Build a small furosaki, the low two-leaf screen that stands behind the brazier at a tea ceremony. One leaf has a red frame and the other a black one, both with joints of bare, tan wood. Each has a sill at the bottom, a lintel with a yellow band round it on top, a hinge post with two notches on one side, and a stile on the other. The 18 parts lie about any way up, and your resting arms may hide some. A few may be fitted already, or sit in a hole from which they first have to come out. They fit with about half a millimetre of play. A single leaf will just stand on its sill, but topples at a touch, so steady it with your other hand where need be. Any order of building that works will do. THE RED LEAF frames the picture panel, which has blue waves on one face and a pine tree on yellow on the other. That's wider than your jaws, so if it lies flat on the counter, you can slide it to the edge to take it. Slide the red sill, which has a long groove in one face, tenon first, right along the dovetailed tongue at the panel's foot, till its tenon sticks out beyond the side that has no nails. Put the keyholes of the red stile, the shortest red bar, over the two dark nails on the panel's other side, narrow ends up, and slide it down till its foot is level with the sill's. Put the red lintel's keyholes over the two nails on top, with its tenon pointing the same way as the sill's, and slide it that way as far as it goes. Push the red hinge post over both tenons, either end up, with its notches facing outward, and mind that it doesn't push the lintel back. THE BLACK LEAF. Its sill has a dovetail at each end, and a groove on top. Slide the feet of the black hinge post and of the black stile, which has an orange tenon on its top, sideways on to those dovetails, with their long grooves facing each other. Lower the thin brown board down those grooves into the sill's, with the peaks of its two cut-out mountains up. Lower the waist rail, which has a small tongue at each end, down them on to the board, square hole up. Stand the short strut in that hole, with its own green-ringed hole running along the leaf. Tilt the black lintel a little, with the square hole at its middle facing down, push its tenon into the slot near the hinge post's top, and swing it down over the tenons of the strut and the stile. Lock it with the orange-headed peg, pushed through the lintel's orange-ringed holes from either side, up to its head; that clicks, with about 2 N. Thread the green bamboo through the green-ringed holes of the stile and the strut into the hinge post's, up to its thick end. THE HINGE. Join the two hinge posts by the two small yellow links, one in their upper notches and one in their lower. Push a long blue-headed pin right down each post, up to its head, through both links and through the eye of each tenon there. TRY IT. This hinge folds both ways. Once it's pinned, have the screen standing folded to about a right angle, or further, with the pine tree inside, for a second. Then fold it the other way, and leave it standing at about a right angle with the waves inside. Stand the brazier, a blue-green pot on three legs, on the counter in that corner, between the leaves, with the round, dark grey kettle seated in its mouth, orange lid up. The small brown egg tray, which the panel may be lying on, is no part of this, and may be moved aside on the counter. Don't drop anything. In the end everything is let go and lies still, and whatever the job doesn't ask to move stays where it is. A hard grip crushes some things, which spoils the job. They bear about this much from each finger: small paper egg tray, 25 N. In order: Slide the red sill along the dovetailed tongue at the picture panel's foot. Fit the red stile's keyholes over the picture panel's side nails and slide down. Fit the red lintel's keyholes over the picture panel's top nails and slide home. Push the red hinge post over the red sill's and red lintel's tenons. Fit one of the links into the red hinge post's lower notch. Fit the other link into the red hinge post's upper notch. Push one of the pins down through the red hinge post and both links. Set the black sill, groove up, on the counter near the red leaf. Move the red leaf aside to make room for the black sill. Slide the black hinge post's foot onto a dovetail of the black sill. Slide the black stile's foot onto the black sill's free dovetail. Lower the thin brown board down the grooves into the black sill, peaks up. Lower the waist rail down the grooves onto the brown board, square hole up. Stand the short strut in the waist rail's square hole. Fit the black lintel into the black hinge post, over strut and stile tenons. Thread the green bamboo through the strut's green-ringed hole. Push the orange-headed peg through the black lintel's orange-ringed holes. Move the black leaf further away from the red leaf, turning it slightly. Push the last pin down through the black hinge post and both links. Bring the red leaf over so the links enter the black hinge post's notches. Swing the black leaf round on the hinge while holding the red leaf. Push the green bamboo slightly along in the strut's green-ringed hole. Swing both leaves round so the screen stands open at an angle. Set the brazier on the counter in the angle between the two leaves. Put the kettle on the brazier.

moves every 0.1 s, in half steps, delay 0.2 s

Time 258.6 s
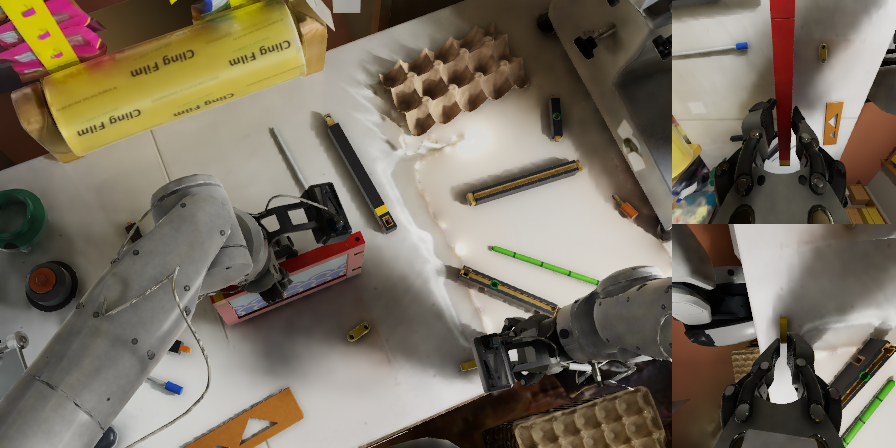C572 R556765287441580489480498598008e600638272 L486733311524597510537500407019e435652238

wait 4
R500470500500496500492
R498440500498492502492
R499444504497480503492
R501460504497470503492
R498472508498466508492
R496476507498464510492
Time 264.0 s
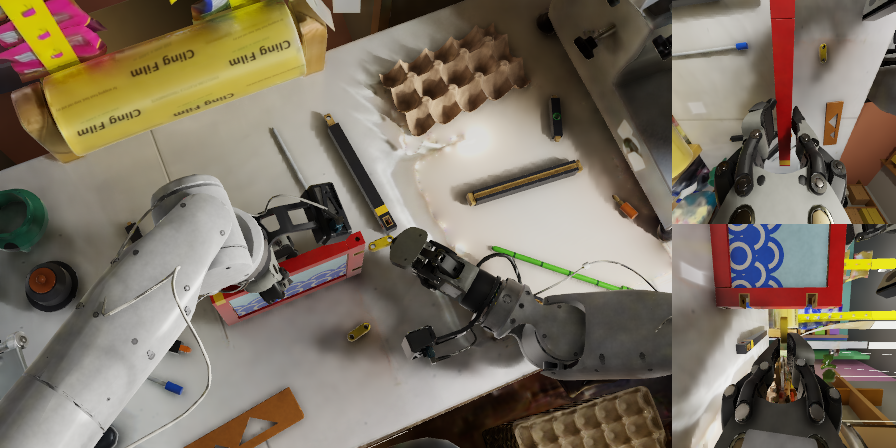C572 R523745325415498552501400499008e630689282 L486733311524597510537500407019e436652238

L500476500
L500470502
L496462507
L496458509
L496460509
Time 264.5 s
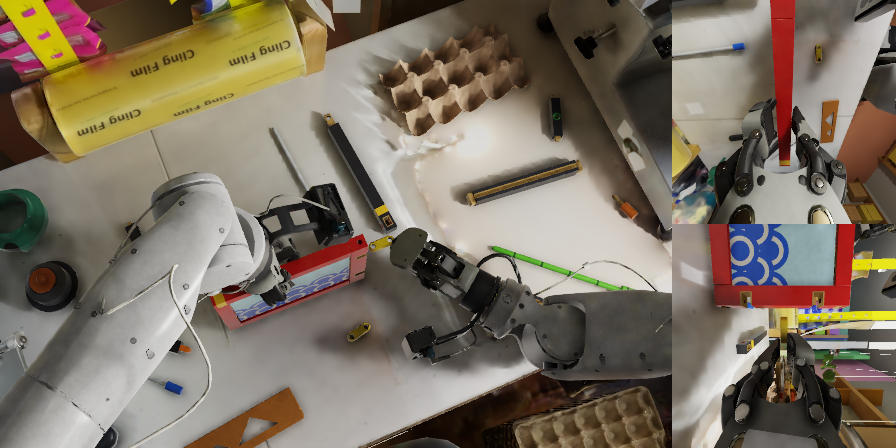C572 R523745325415499552501400499008e630689282 L487730310525597508537498407019e436651238

L496460509
L494458507
L496458509e495498495
L496472509e492502498
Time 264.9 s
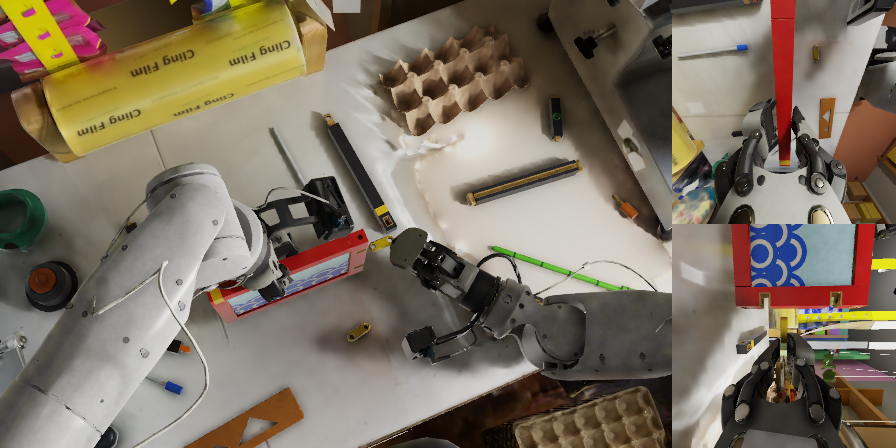C572 R523745325415499552501400499008e630689282 L486725310525597508537498407019e436649237

L496484507
L492492507
L495490505
L495490505
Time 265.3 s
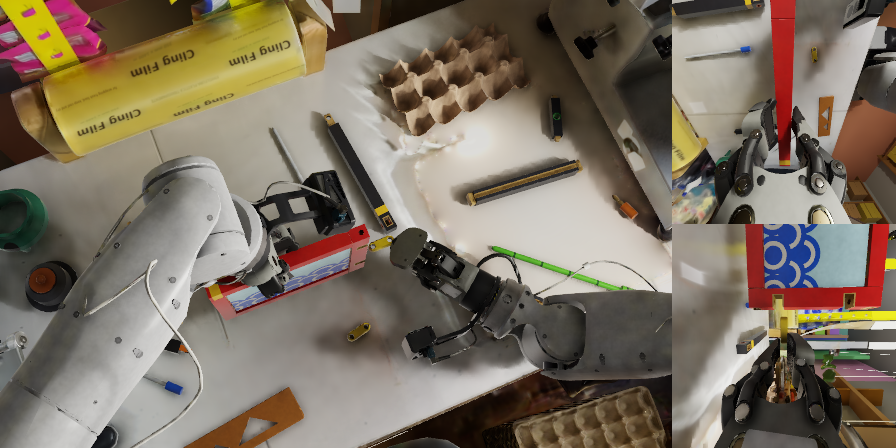C572 R523745325415499552501400499008e630689282 L487722310524597509537499407019e436649237

L495490505
L495492505
L497494503
L498496502
hold
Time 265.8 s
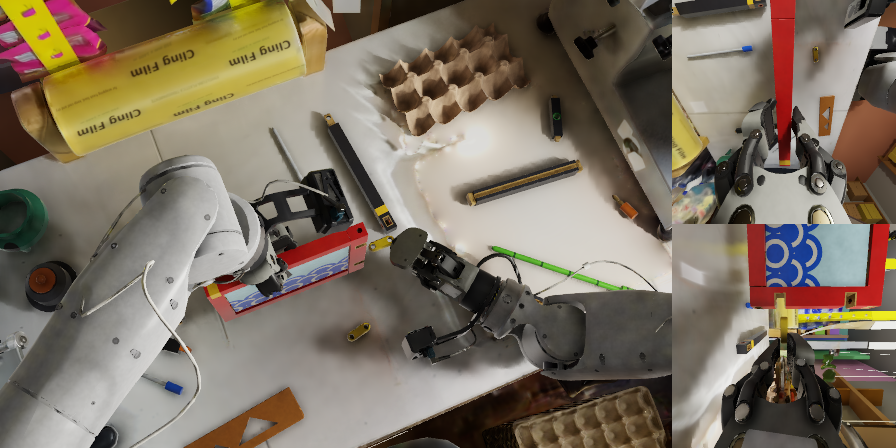C572 R523745325415499552501400499008e630689282 L486721311524597509537500407019e436649237

hold
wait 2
R495500497
R491502494
R488504491
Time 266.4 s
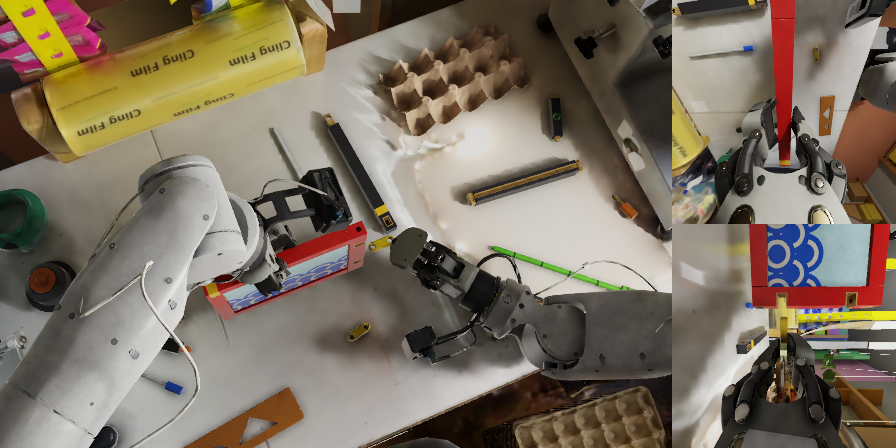C572 R523745325415498552501400499008e630689282 L486721311524597510537500407019e436649236

R488504489e507520495
R492502492e510520490
hold
hold
